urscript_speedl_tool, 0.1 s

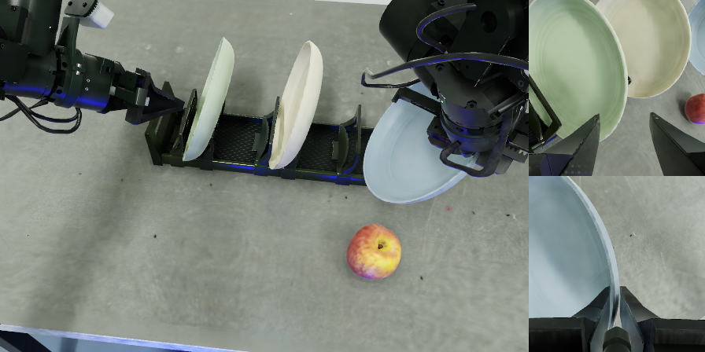R 230 393 316, 42 85 31, 75 -13 -65, 7. L -123 429 423, 72 61 33, 64 -41 -65, 38. Camera 623, 0 81 58, 100 0 0

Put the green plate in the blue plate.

speedl(in_tool([-0.252, 0.014, -0.035, 0.51, -0.38, 0.17]), a=5) # right
rq_move(255) # right
speedl(in_tool([0.024, 0.003, 0.002, -0.01, -0.02, 0.06]), a=5) # left
rq_move(154) # left
